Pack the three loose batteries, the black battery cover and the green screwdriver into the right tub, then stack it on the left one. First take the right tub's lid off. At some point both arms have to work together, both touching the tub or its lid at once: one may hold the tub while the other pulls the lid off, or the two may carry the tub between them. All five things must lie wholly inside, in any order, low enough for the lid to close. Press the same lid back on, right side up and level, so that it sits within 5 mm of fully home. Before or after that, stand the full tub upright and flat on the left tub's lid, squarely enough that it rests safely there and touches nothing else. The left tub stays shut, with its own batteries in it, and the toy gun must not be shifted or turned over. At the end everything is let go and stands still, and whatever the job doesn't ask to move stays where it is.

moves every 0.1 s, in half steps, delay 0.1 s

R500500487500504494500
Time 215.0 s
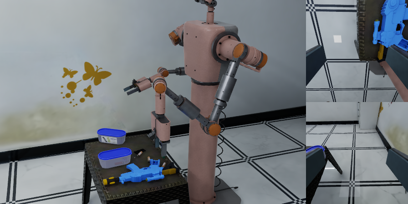C521 R456686790411535471469501595078e596662847 L508688587501600501468499595078e568666600

R498498476501508485500 L496500505
R497494454498512476500 L496498505
R496492439498514470500 L497498503
R494488432497516467500 L497500503
R493488430497518465500 L499500504
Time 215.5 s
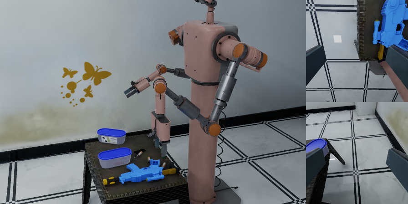C521 R456688780419554478478506597078e590671825 L508688587501600501468499595078e568666600

R493490430497518465500
R494488426497516467500e389526381
R496490427499516468500e377518408
R495492430501514466500
R496492427499516466500
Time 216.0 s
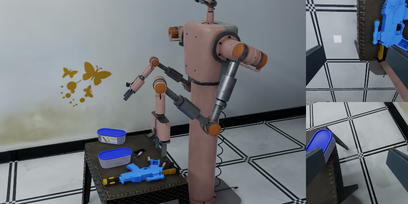C521 R456688763437577490495509599078e566678791 L508688587501600501468499595078e568666600

R496492427497516465500e379484422
R496492427498516463500e369484452
R492492432502514465500
R495494430501514466500
R498494427499514466500e393462467
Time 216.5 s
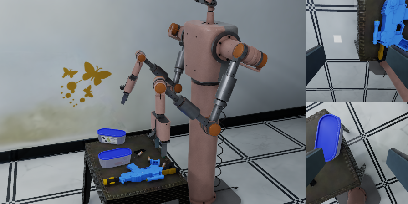C521 R455688746465594498513507599078e537673772 L508688587501600501468499595078e568666600

R497494429500514464500e394458471
R497494431500514464500
R498518440500512468500
R500542447498510474500e459476490
R504542465498506480500e469490504
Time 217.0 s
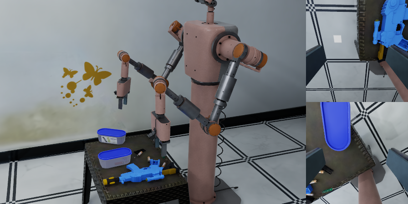C521 R455691729494600501527501596078e517663765 L508688587501600501468499595078e568666600

R501546485499502491500
R501552496
R505550498e497520533
R505542498e487518538
R501536503
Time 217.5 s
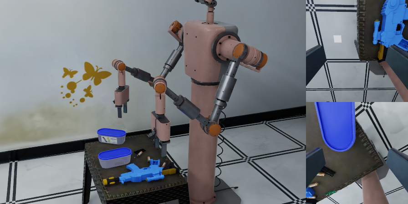C521 R455702725500600500529500596078e514665769 L508688587501600501468499595078e568666600

R502518501
R503514499e486506523
R503516499e479506529
R501518503
R501514498
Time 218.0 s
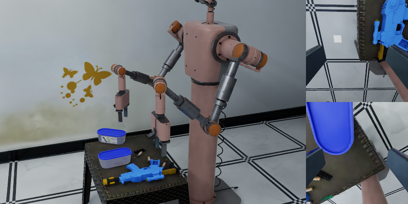C521 R455708726500600500529500596078e511667776 L508688587501600501468499595078e568666600

R503512497
R503512497e483502524
R503512497e477502528
R499508502
R500500500
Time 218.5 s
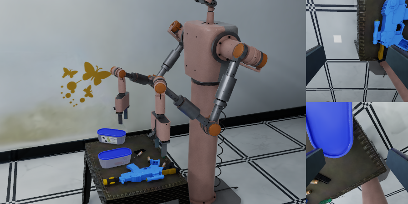C521 R455712726500600501529499596078e509668779 L508688587501600501468499595078e568666600

R503498499
R503496497
R501498496
R501498496
hold
R492512497500500500460
R484526497500500500460
R478536497501500498463
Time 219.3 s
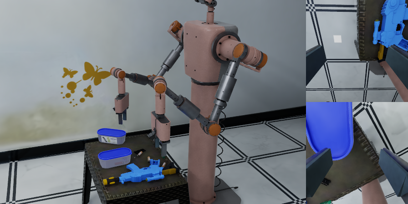C521 R454714726500600501529500596051e508668780 L508688587501600501468499595078e568666600

R478536497500500500479e476494515
R486524497500500500492e477496517
R489522502
R491522501
R494516498
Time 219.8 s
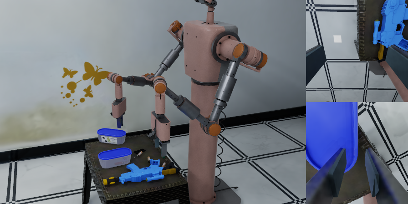C521 R450721725500600500529500596023e505667782 L508688587501600501468499595078e568666600

R498514499
R500516500e488500515
R500516500e486500516
R497510503
R497508501
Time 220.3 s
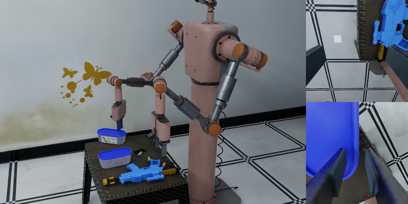C521 R450725725500600500529500596023e504667784 L508688587501600501468499595078e568666600

R500512500
R500514500
R500510500e490498511
R500504500500500500477e488498511
R497500501502498501477
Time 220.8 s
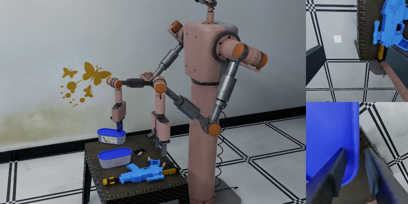C521 R450727725500600500529500596015e503667785 L508688587501600501468499595078e568666600

R500500500500500500495
R500500500500500500495
R500500500500500500495
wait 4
R506488494
R513474488500504500495
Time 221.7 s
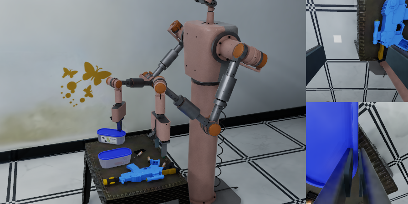C521 R450727725500600500529500596006e503667785 L508688587501600501468499595078e568666600

R531480473500508500495
R547492457500512500495
R551498450500512500495
R547500457500510500495e512500483
R535500468500506500495e501498496
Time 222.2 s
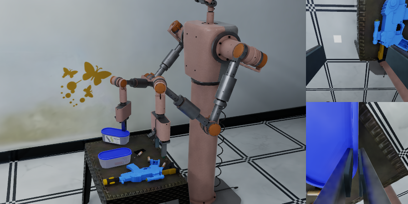C521 R459724716500600501539499592006e506667780 L508688587501600501468499595078e568666600

R526500475500504500495
R522500480500506500495
R519502481
R517502483500504500495
R515500486e490498505
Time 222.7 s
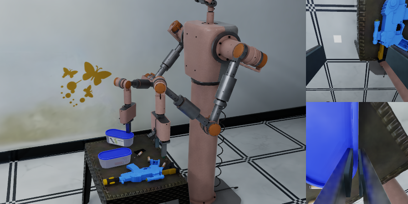C521 R465724711500600501543499590006e508667778 L508688587501600501468499595078e568666600

R512500491e483496511
R503506497
R501512498499502502495
R501514498
R501512498e488498509
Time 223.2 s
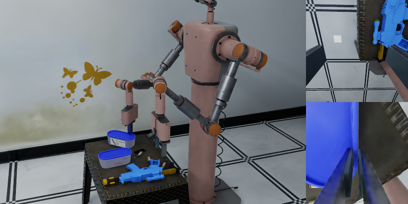C521 R467725709500600500545500590006e507667779 L508688587501600501468499595078e568666600

R501506498e487496508
hold
hold
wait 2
L495508509499502504500e507506505
L483532530496510511500e525522519
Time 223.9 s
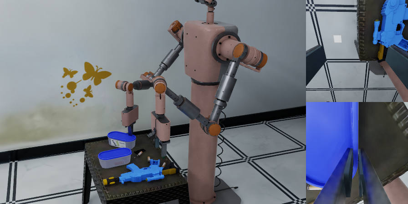C521 R468727709500600500545500589006e506667780 L508689587501600501468499595078e570667601

L469558563497518522500e550540539
L461572599498524531500e572552555
L461570628499530538500e591554568
L469556650502532543500e601552574
L477532657508530543500e603542574
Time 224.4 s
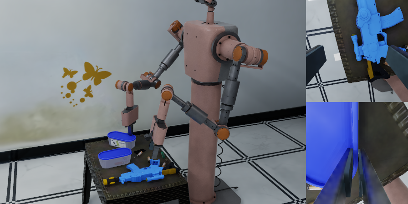C521 R468727709500600500545500589006e506667780 L498703609474597500488496599078e584677611

L488508648511524540500e594530569
L494492619512516534500e578518555
L501492575508510520500e549510534
L502496530504504508500e520504515
L502500507
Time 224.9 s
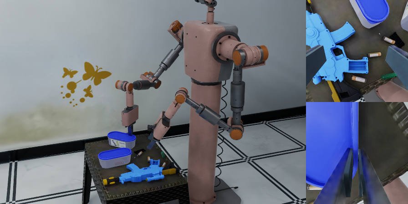C521 R468727709500600500545500589006e506667780 L496704637450586513507489599078e603683625

hold
hold
hold
L497502503e500500500
L488508515499504504500e505500504
L477516530500508511500e512502508
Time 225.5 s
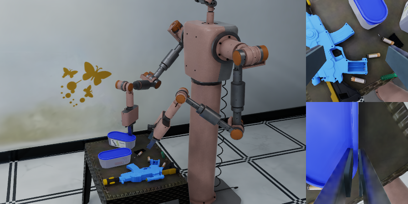C521 R468727709500600500545500589006e506667780 L495704638449585513507489599078e604683626

L469526546501512515500e521502512
L465532558500514517500e526502516
L463536570501516522500e529502519
L465536581502516524500e534502523
L473536590502518526500e536502523
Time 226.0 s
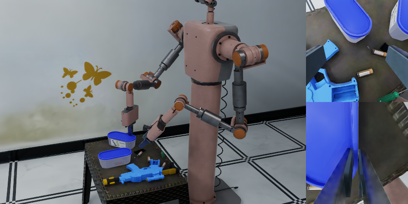C521 R468727709500600500545500589006e506667780 L485710652437575521521491597078e609683629

L482534595501518528500e539500522
L490532596503518527500e537500521
L499526595504516525500e534498523
L503518588504514525500e533498522
L510514580503514522500e529498519
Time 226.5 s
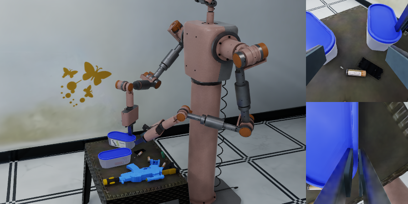C521 R468727709500600500545500589006e506667780 L481716675424556533538497593078e618683634

L513510566502510518500e523498514
L512506551502508513500e518498510
L508504530501504509500e510498508
L504504512e505500504
L501502503
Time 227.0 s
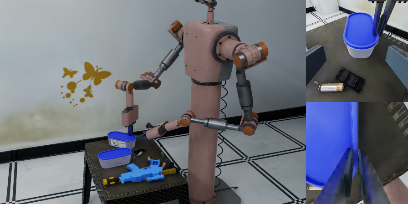C521 R468727709500600500545500589006e506667780 L483718688420546539544501590078e622683638

hold
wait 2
L495510507
L488520509499500497500
L488522509e479502493
L487520508e477502488
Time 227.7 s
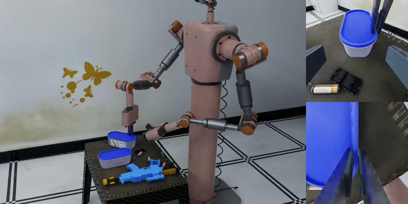C521 R468727709500600500545500589006e505667780 L482721690420546539544500590078e621683638

Re483494511 L485522512498502499500
Re479494512 L486526510
L486524510499500497500
L488524511
L486522510499500497500
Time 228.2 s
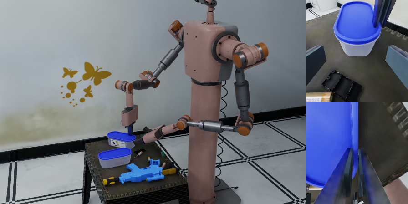C521 R467727709500600501545500589006e503666781 L479727692421548539545501589078e616683638

L486524510e473502493
Re482494510 L486522510e474502491
Re482492510 L485522514496502499500
L483524511
L482520510
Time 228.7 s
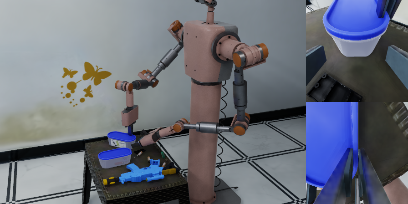C521 R467727709500600501545499589006e501665782 L475733695422550538545501589078e611683639

L489512507
L487508506e478500490
L482508509e472500490
Re482492509 L480508510
Re482492509 L482508509
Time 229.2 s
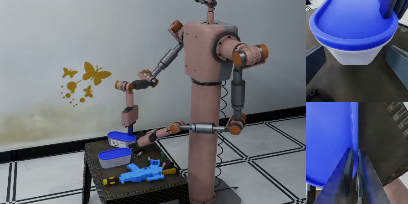C521 R468727709500600500545499589006e501665782 L471736697422550538545501590078e606683639

L488504504500500500460
L495500502500500500460
L499500502501500498460
L500500500501500498460
L500500500500500500460
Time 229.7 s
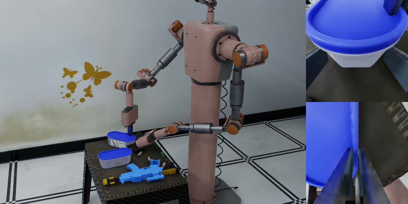C521 R467727709500600501545500589006e499664783 L469737697422550538545501589073e603683640

hold
hold
R502490501
R500480500
R500476500
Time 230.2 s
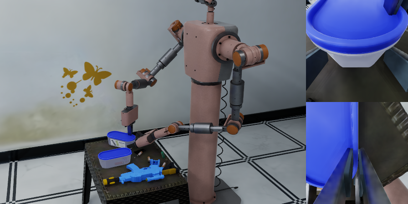C521 R467726710500600501545499589006e498664784 L469736698422550539545501589073e603683640

R501474498 Le493500483
R501472498 Le492502480
R501472498
R506480506498502499495e487496512 L501504498501500498514
R514488515498504499495e490502522 L501506496501500498506
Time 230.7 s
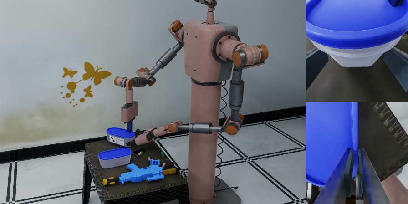C521 R467721711499600501546499589006e497663784 L468734699422548539546501589073e602683638

R516492520500504500495 L512504491
R514498528500506500495 L517490493
R512500521 L515490493
R512502521500506500495 L515492495500500500500
R514500522500506500495 L517490495499500497500e505502468
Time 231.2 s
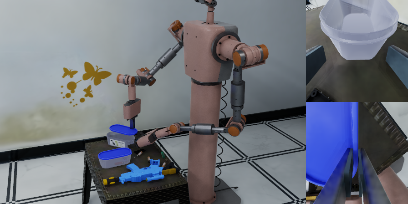C521 R471718715500600500549500587006e497665789 L471735696422550539545501589078e604683635

R515500524500506500495 L519488494e503502461
R512502521 L515492495
R512502521500504500495 L513486494496500494500
R513500524500506500495 L515480493494500487500
R512500521500506500495 L513476498495502490500
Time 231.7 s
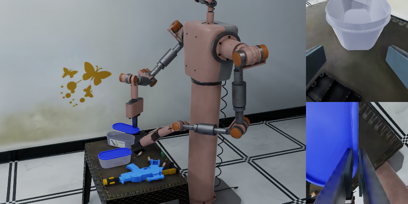C521 R474719720500600500553500585006e499668794 L476734694425555537544501590078e606684630

R510502518500506500495 L510480497496502492500
R510502518 L507484498498500493500
R510500518500504500495 L507486498498500495500
R505492510 L504478501496500492500
R503484503 L501470503495502490500
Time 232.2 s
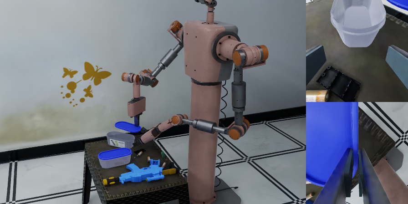C521 R477718724500600500557500582006e501670798 L479730693430562534544501590078e603683626

R500480500 L497464503496502492500
R498478499 L497466503496500492500e480498510
R498478499 L499468502496500492500e481498517
R498478499 L497466503496500492500
R500488500 L497478503
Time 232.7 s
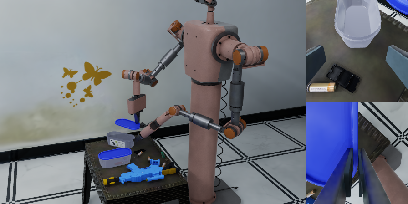C521 R477714725500600501557499582006e500669798 L479724692436570531545501589078e598683626

R498496499 L496488505
L499496504
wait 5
L508502490498504499500e502500484
L528510461493512495500e505496444
L555516428487524493500e509488395
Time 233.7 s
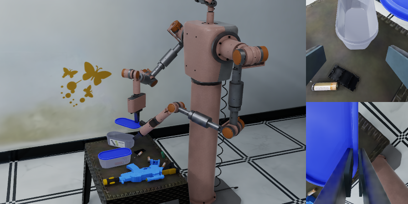C521 R477713725500600500557500582006e500669797 L480722692438571532547502588078e596682623

L580516399482534492500e515474355
L602508385479540488500e516456334
L612498385479544486500e516440334
L613490395482542485500e515432353
L596486413486532487500e515436384
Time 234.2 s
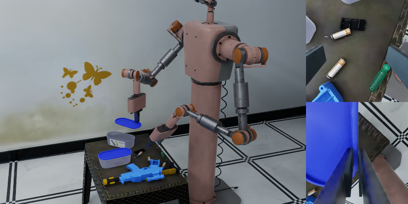C521 R477713725500600500557500582006e500669797 L503723667457582538574508566078e599673590

L563488446491520490500e510456429
L525494477497508497500e504480472
L504498495
hold
hold
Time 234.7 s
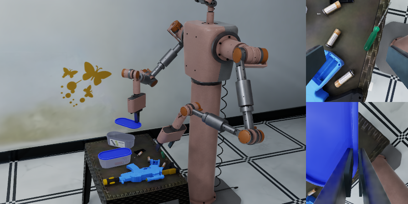C521 R477713725500600500557500582006e500669797 L514722657467587537582508556078e601665576

hold
R521500501500504500495
R542500502500506500495
R563502503500508500495
R573504504499510502495
R575504503497510501495
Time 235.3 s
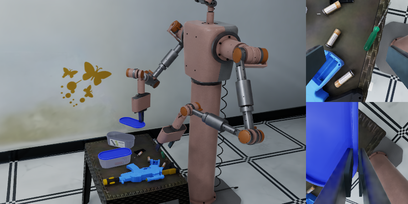C521 R485713725499600500562501578006e505672798 L514722657467587537582508556078e601665576

R563528503498508499495
R550550503500506500495
R541556504
R524562504
R509570503
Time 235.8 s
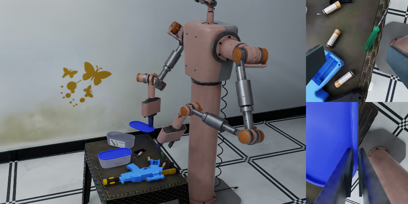C521 R498722725498600499567502575006e515677801 L514722657467586537582508556078e601665576

R503568503
R503558503e526510511
R503554503e525508507
R506542502
R504528501
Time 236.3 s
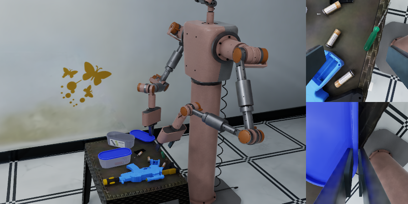C521 R498737726498600499567502574006e520679804 L514722658467586537582508556078e601665576

R502514501500502500514
R502504501500502500507
hold
hold
hold
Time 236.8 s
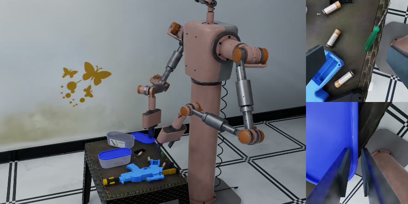C521 R499739726498600499567502574013e521679804 L514722658467586537582508556078e601665576

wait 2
R500490500
R499478502
R500462500500500500522
R498450499500500500522
R497450497500500500507
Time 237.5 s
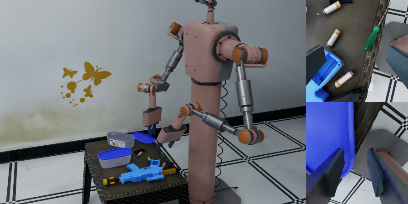C521 R499734727499600500567501574032e521679804 L514722658467586537582508556078e601665576

R499456497
R499474497
R499490497
hold
hold
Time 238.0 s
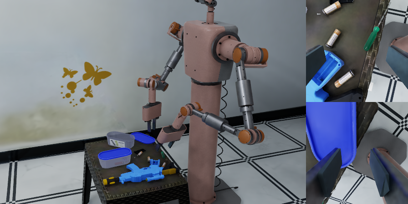C521 R499727727499600500567501574035e519678802 L514722658467586537582508556078e601665576

hold
R499500497497498501500e499500502
R497502490497490501500e496498501
R495502479497482503500e492496493
R492502468494474504500e487494489
R490502456492466506500e481492487
R488504449494458506500e476490483
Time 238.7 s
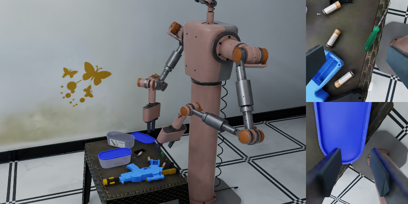C521 R498727721497600496555505583035e517677800 L514722658467586537582508556078e601665576

R486504444493454508500e473488480
R486504438492450510500e473486480
R485504435492446512500e471484479
R483502433491442514500e469482479
R481502432492440516500e467480478
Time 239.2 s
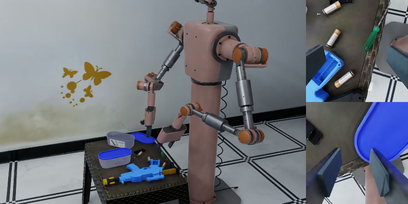C521 R494728706492599487511514598035e510674795 L514722658467586537582508556078e601665576

R481502432492442516500e468478476
R481502434494442517500e468478476
R479502438495442520500e468476476
R479500440495444521500e467476478
R477500443495446521500e469476479
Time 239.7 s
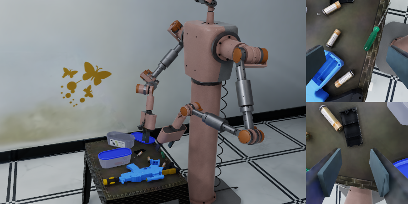C521 R489729689487596475455517588035e502668789 L514722658467586537582508556078e601665576

R476498447497450520500e471476479
R476498453497454520500e475476481
R477498458497458520500e476478483
R479498463498464518500e480480485
R481498468499470515500e484482486
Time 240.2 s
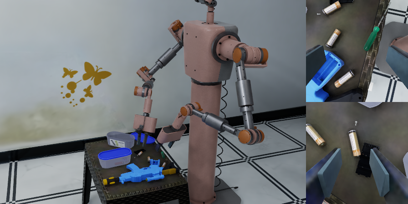C521 R483729677483593466420507559035e496663785 L514722658467586537582508556078e601665576

R483498475500476513500e487486489
R487498483499482510500e490490492
R493498491500490506500e495494496
R497500497e499498497
hold
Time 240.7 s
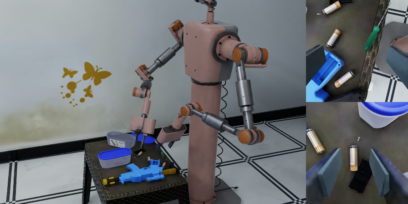C521 R480728672481591463411500545035e493660782 L514722658467586537582508556078e601665576

hold
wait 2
R503514499
R503528497500498500500
R503536497e539528499
R505542498500498500500e551534499
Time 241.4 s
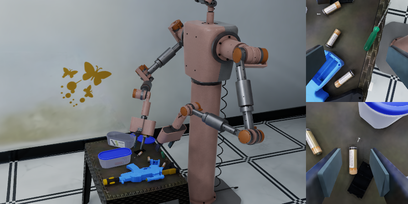C521 R480731671481591463410499543035e495661782 L514722658467586537582508556078e601665576

R509540499
R504532499
R502524501e537520498
R502520501e544524496
R506512500499502496473
